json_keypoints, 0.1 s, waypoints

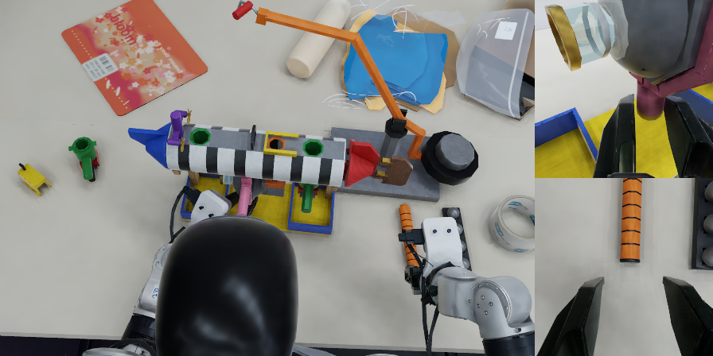R 220 -258 58, 50 3 -86, 6 -100 0, 40. L 343 14 61, 78 -61 -11, -62 -79 -2, 18. Camera -101 -28 893, 50 1 -87, 3 -100 0
{"right": {"points": [159.7, -261.2, 161.4, 218.5, -228.2, 57.8, 222.1, -287.7, 58.0]}, "left": {"points": [249.1, 87.6, 74.6, 331.2, -0.9, 60.9, 354.8, 29.1, 61.5]}}

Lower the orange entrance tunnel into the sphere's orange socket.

{"right": {"points": [158.7, -261.6, 161.0, 218.7, -228.0, 58.0, 222.5, -288.5, 58.3]}, "left": {"points": [248.4, 87.1, 75.0, 331.5, -0.2, 61.0, 353.2, 27.6, 61.3]}}
